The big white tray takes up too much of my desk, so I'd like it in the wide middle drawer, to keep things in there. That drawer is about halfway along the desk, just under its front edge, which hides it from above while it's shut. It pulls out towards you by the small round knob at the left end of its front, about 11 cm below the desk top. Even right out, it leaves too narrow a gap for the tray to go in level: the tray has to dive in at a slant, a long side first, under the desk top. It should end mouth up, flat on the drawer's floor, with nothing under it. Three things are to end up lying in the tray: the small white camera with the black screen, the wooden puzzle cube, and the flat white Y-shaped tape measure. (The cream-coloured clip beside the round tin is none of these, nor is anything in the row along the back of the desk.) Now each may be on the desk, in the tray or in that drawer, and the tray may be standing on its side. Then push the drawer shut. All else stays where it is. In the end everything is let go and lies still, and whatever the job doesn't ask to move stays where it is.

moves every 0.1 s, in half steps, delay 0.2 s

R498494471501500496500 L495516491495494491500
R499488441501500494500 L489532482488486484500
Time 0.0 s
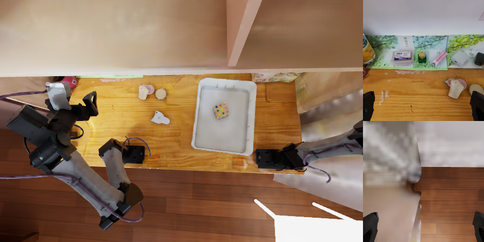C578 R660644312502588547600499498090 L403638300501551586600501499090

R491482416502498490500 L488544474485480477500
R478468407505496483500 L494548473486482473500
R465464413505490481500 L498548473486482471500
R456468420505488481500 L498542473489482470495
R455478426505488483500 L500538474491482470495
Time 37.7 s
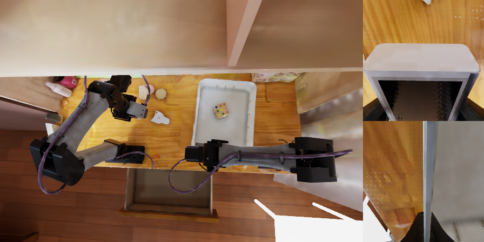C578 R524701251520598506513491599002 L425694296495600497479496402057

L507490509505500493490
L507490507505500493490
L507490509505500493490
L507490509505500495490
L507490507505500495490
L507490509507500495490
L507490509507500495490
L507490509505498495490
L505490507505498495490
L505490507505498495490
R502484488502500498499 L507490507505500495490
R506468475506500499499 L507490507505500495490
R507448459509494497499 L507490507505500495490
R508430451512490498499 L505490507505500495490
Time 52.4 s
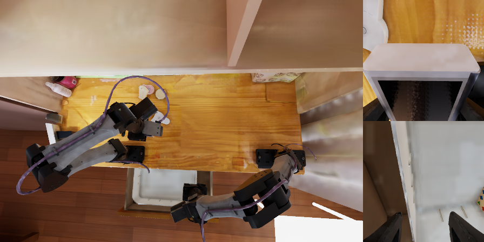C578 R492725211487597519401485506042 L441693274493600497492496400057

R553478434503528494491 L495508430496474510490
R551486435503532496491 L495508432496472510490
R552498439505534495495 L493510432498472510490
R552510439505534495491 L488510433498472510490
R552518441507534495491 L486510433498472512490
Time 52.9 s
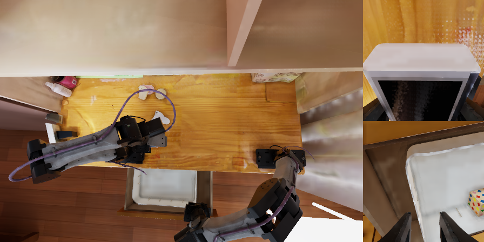C578 R493715192480597516404478518026 L444694262490599495500495400057

R553522446507534495495 L486510435500472512490
R551526445509534497491 L484512437500472512490
R549530445508536499491 L481516438500472512490
R547536445508536501500 L481516440502470512490
R545558459508532499500 L480522432502470512490
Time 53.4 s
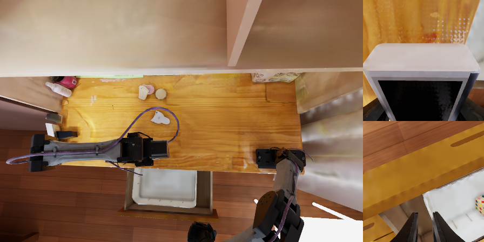C578 R496713173475596514411472535010 L445694248488599493508494400057

R543580472511528498500 L482526424504468513490
R535602499513522494500 L479530426504468513490
R526614514513516494500 L480530432504468511490
R521608524511510494500 L482528445505468509490
R521600524509506493493 L481534442505468507490
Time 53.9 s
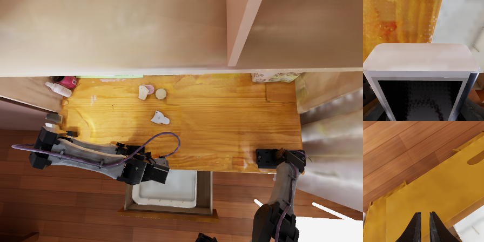C578 R500720161473595515417469547007 L444697235483598493516495401057

R522600526511504492493 L478542436507470507490
R524598526512502490500 L476546435507470507490
R528580531514502490500 L478554436507470505490
R528556531512502490500 L481562438506468503490
R528536531512502490500 L479568438506468501490
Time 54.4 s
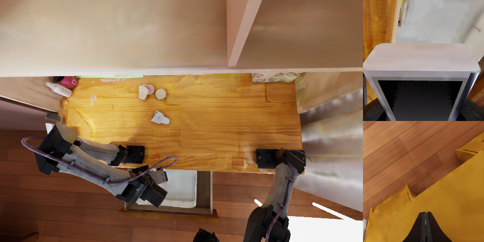C578 R499734161472595516420468550000 L441702221479598492527498404057

R529532531512502490500 L484576447504470499490
R531532533514502488500 L489584456503472496490
R531532535514502488500 L494588463501474496490
R531532535514502488500 L496592473501480496490
R531532535514502488500 L501594482499486494490
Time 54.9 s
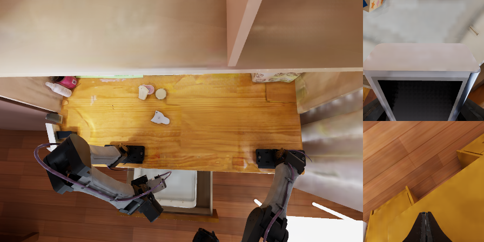C578 R499737160472595515420468551000 L437716209478597493540502409057

R533532536514502488500 L502594488497490493490
R533532536514502488500 L501596494497492493490
R533532536514502488500 L501594494497496493490
R533532536514500488500 L503592494497496493490
R533532536516500488500 L503590494497498493490
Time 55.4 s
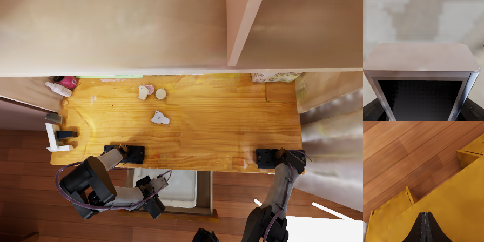C578 R499737160472595515420468551000 L436735207479597493546504412057

R528528531514500490500 L503572496497498493490
R524524526512500490500 L500554498497498493490
R524524526512500490500 L501530496497498493490
R524524526512500490500 L498518500
R524524526512500490500 L495510507
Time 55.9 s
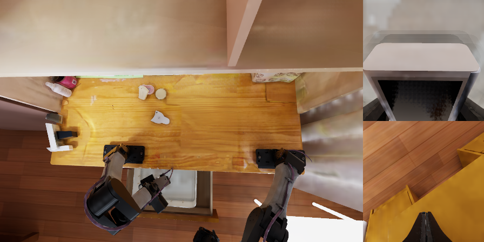C578 R500739161472595516420468551000 L437750206480598491547502412057

R524524526512500490500 L490508513
R523522524511500492500 L487506516506500501516
R517516519507500493500 L487506518506500501516
R513508510505500497500 L485506518506500503514
R505502505 L485506518506500503500
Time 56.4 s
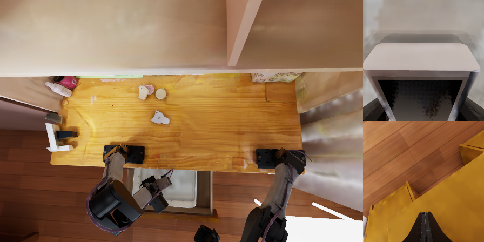C578 R501741163475595520419468550000 L438751204482598489547498412064

R504500501 L485506520508500503500
R504500501 L487506520508500501500
R504500501 L487506520508500501500
R504500501 L487506520508500501500
R504500501 L487476520508500501500
R504500501 L487446520508500501500
L487446518508500501500
L487432516506500501500
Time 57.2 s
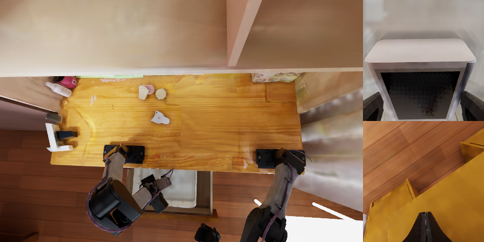C578 R502741164476595521419469549000 L438751204482598488547498412071

L480430525509500506500
L479416529511500506500
L485408530512502504500
L486408534511504506500
L490412537513504506500
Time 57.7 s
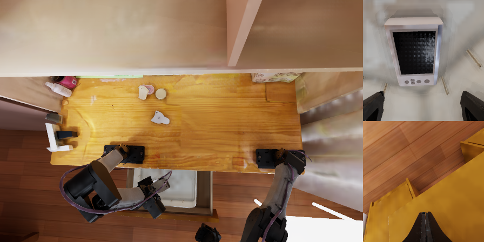C578 R503741164476595521419469549000 L439735203484598486547495412071

L498418552514512504500
L508424564514518504500
L513428571512524502500
L516434579512530500500
L517440586510534500500
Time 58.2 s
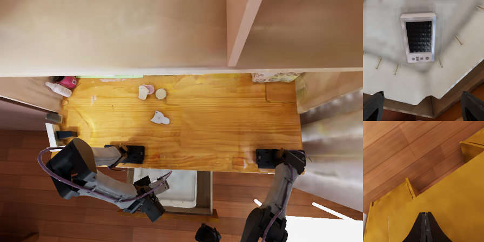C578 R503741164476595521419468549000 L441719205483598487545495411071

L517446586509534497500
L514452589509538497505
L514456589507540495505
L511462583507536497500
L511464585507538495500
